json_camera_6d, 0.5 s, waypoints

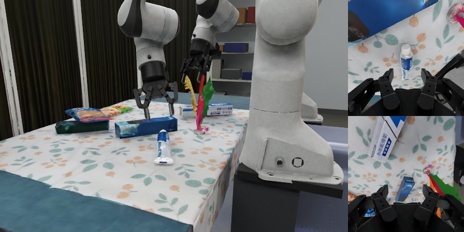R 68 -138 995, -26 95 -16, 65 5 -76, 75. L -43 -5 774, 16 96 -23, 98 -18 -3, 60. Camera 282, -1 -97 -25
{"right": {"position": [0.068, -0.138, 0.995], "rotation": [0.711, 0.306, 0.633, 0.651, 0.051, -0.757], "gripper": 0.075}, "left": {"position": [-0.043, -0.005, 0.774], "rotation": [0.067, 0.218, 0.974, 0.984, -0.175, -0.028], "gripper": 0.060}}

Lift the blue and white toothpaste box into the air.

{"right": {"position": [0.105, -0.167, 1.041], "rotation": [0.925, 0.057, 0.374, 0.364, 0.144, -0.920], "gripper": 0.085}, "left": {"position": [-0.043, -0.005, 0.774], "rotation": [0.067, 0.218, 0.974, 0.984, -0.175, -0.028], "gripper": 0.060}}
